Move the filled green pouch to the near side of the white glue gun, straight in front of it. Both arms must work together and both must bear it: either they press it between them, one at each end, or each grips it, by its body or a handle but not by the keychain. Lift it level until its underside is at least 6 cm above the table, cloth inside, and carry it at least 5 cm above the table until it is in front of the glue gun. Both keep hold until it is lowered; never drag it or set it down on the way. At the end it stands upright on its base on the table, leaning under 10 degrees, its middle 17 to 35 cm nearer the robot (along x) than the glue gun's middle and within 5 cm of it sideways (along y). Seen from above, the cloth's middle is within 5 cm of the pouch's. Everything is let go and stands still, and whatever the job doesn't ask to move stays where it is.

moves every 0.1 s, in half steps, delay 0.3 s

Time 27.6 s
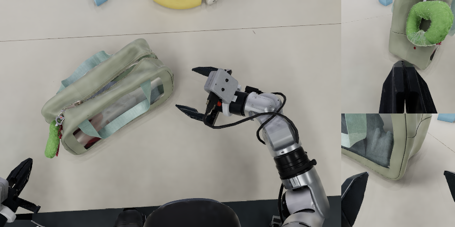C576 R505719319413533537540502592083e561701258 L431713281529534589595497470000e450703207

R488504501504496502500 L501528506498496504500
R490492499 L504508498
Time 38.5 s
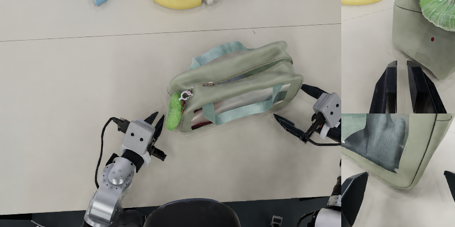C576 R565724312428532561565503576083e576698244 L492722303542536583589499455030e458712222

R532484503502512496500 L480496498500492502524
R526488506502510496500 L484502503500492502508
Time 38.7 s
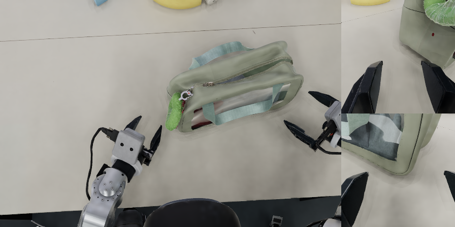C576 R568722309429531563567503574083e577697240 L489719300540534585591499458059e458711218

R526492506502510496500 L484506503498494504500
R526492504502510496500 L486506503498494504500
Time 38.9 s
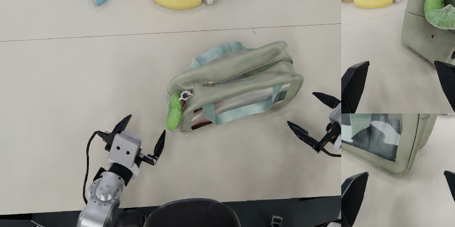C576 R569721309430530564568502573083e577697240 L488718299540534585591499458082e457710217

R526492504502510496500 L486504503500494504500
R526494504500508496500 L486504503500492502500
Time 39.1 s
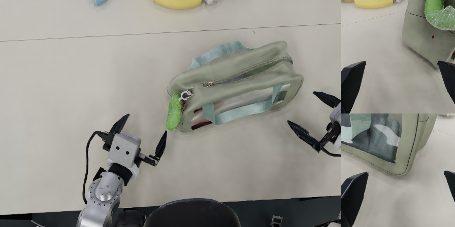C576 R568720309430530564568502573083e577697239 L488718299539534585591499458082e457710217

R526494504500508496500 L486504505500492502500
R526494506500510496500 L486504505500494502500
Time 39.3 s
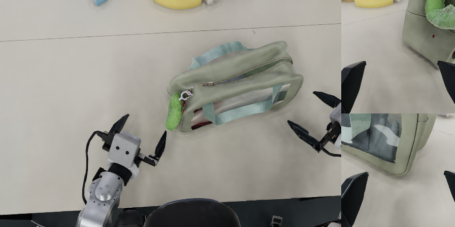C576 R569720309430530565568502573083e577697239 L488718299539534585591499458082e457710217

R524492506502510496500 L486506503500494502500
R524492506502508496500 L486506505500492502500
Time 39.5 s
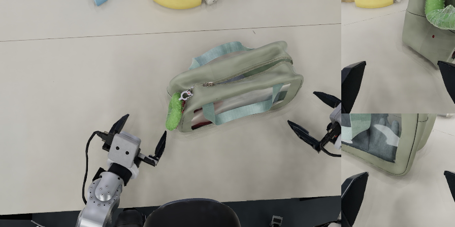C576 R569720309430530565568502573083e577697239 L488718299539534585591499458082e457710217

R524494504500508496500 L486508503498492504500
R526494504500510496500 L486508503498492504500
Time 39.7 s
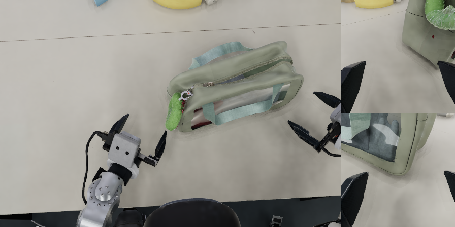C576 R569720309430530565568502573083e577697239 L488718299540533586591499458082e457710217

R524494504500510496500 L486508503498494504500
R524494504500508496500 L488504503498494502500
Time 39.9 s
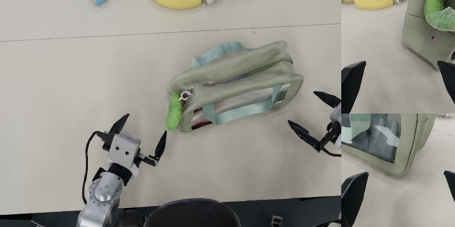C576 R569720309430530565568502573083e577697239 L488718299540533586591499458082e457710217

R524494504502508496500 L488504503498494504500
R526494504500510496500 L486504503500494504500
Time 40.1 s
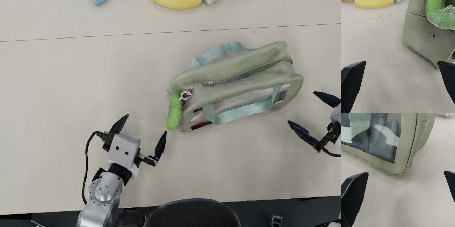C576 R569720309430530565568502573083e577697239 L488718299539534586591499459082e457710217

R524492506502510496500 L486504505500494502500
R524494506500508496500 L486504505500494502500
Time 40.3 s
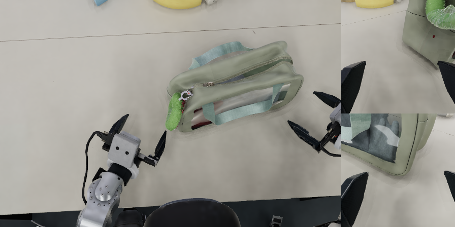C576 R569720309430530565568502573083e577697239 L488718299539534585591499458082e457710217

R526494506502508496500 L486508503498492502500
R526494504500508496500 L486506503498492502500
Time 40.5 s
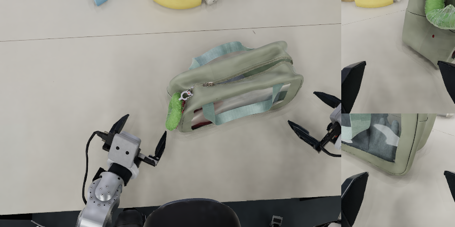C576 R569720309430531565568502573083e577697239 L488718299540534585591499458082e457710217

R524494504500510496500 L486506503498492502500
R524494504500510496500 L486506503498494504500
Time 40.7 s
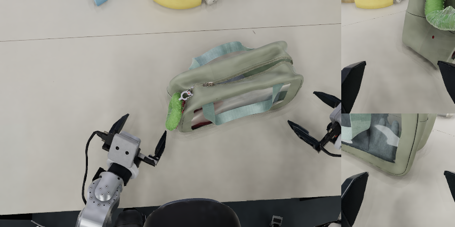C576 R569720309430530565568502573083e577697239 L488718299540534585591499458082e457710217

R524494506500508496500 L488506503500494504500
R524494506500508496500 L486506505500494502500
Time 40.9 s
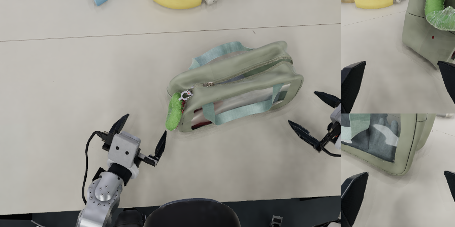C576 R569720309430530565568502573083e577697239 L488718299540534585591499458082e457710217

R524494504500510496500 L486504505500492502500
R524494504502508496500 L486508503498492504500
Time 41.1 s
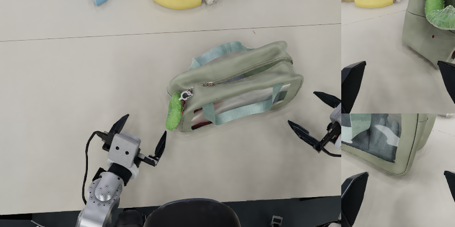C576 R569720309430531565568502573083e577697239 L488718299540534585591499458082e457710217

R524494504502508496500 L486508503498492504500
R526494506502510496500 L488506503498494504500
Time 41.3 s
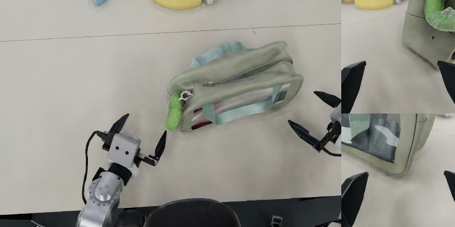C576 R569720309430530565568502573083e578697239 L488718299540533586591499458082e457710217

R524494506500510496500 L488506503498494502500
R524494504500510496500 L488506503500494502500
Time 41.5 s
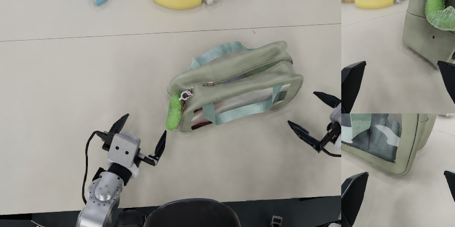C576 R569720309430530565568502573083e578697239 L488718299539534586591499459082e457710217

R524496504500508498500 L488504503500494502500
R524496504500508498500 L488506503500494502500
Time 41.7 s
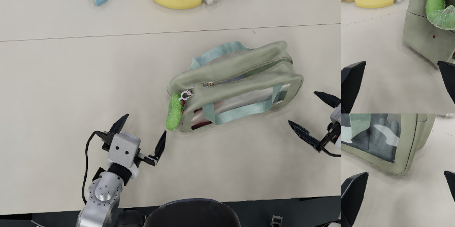C576 R569720309430530565568501573083e578697239 L488718299539534585591499459082e457710217

R524494504500510496500 L486508503498494504500
R524494504500508496500 L486508503498492504500
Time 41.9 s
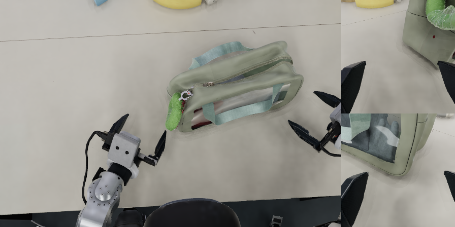C576 R569720309430531565568502573083e577697239 L488718299539533586591499458082e457710217

R524494506500508496500 L486508503498492504500
R526494506500510498500 L486506503498494504500
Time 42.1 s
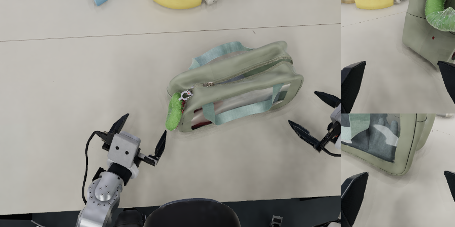C576 R569720309430530565568502573083e578697239 L488718299540533586591499458082e457710217

R524494504502510496500 L488506503498494502500
R524494504502508496500 L488504503500494502500
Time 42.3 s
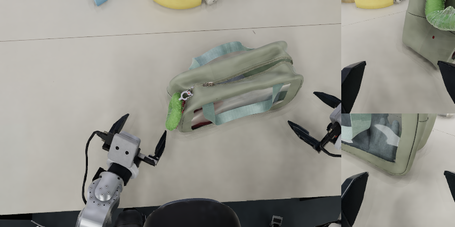C576 R569720309430531565568502573083e578697239 L488718299539534586591499458082e457710217

R524494504502508496500 L488504503500494502500
R524494506500510496500 L488504503500494502500
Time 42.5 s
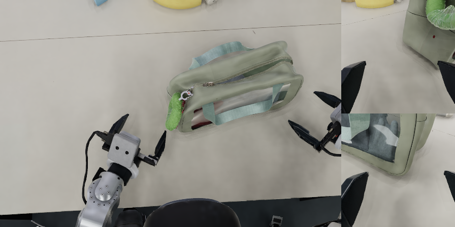C576 R569720309430530565568502573083e577697240 L488718299539534585591499459082e457710217

R524494506500510496500 L486506503498494504500
R522494506500508496500 L486508503498492504500
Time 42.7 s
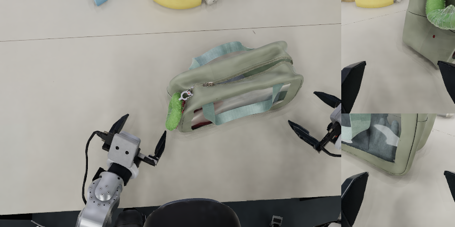C576 R569720309430530565568502573083e577697239 L488718299539533586591499458082e457710217

R524494504500508496500 L486506503498492504500
R524496504500508496500 L488504503500494502500
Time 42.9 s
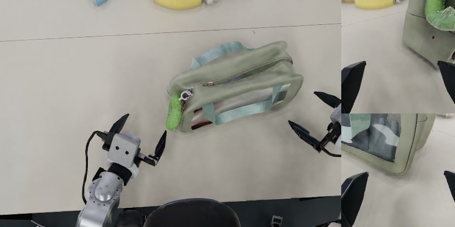C576 R569720309430530565568502573083e577697239 L488718299540533586591499458082e457710217

R524494504500508496500 L488506503500494502500
R524494504500510496500 L488506503500494502500
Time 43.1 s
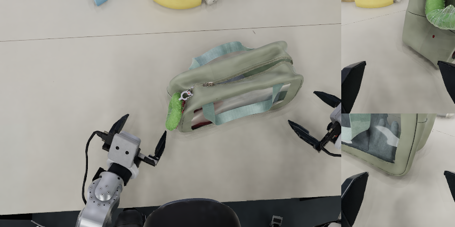C576 R569720309430530565568502573083e577697239 L488718299539534585591499459082e457710217

R524494504500510496500 L486508503498494504500
R524494504500508496500 L486508503498494504500
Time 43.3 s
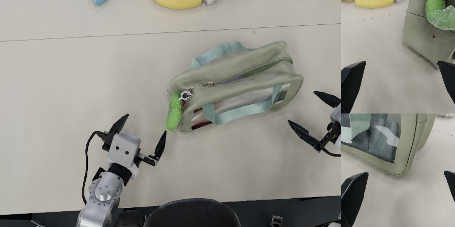C576 R569720309430530565568502573083e577697239 L488718299539533586591499458082e457710217

R526494506502508496500 L486508503498492504500
R526494506500510496500 L486506503498492504500
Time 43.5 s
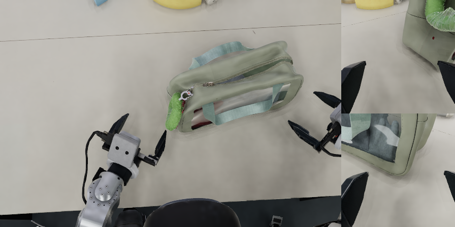C576 R569720309430531565568502573083e578697239 L488718299539533586591499458082e457710217

R524494506502510496500 L486506503498494504500
R524494504500508496500 L488506503498494502500
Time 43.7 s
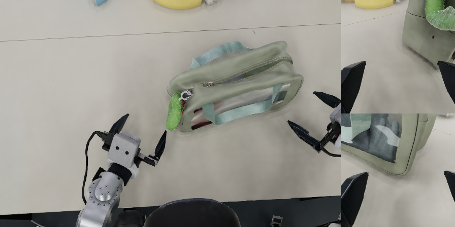C576 R569720309430531565568502573083e578697239 L488718299539534586591499458082e457710217

R524494504500508496500 L488504505500494502500
R524496504500508496500 L486504505500494502500
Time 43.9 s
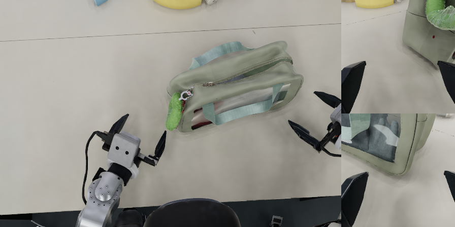C576 R569720309430530565568502573083e577697239 L488718299539534585591499459082e457710217

R524494506500510496500 L486506505500494502500
R524494506500510496500 L486506503500492502500
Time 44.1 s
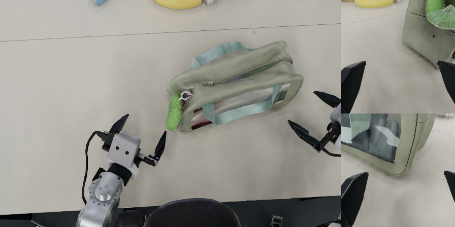C576 R569720309430530565568502573083e578697239 L488718299539534585591499459082e457710217

R524494504500508496500 L486506503498492504500
R524494504500508496500 L486508503498492504500
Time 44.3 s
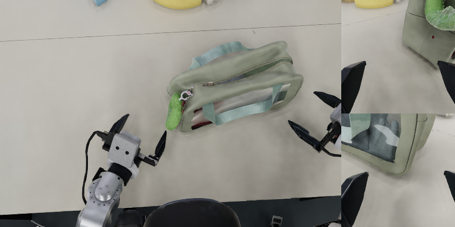C576 R569720309430530565568502573083e578697239 L488718299540534585591499458082e457710217

R524496504500508496500 L488506503498494504500
R524494504502508496500 L488504503500494502500
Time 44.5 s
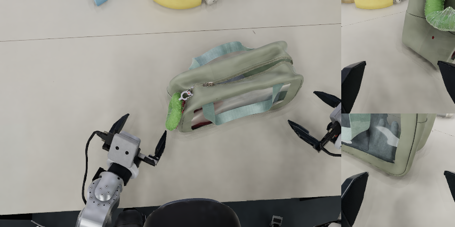C576 R569720309430530565568502573083e578697239 L488718299540533586591499458082e457710217

R524494504502508496500 L488506503500494502500
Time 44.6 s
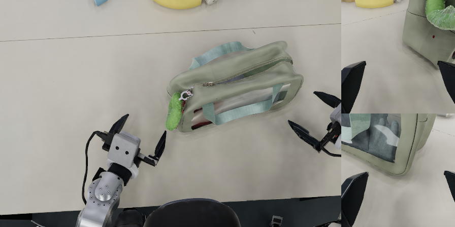C576 R569720309430530565568502573083e578697239 L488718299539534585591499459082e457710217

done
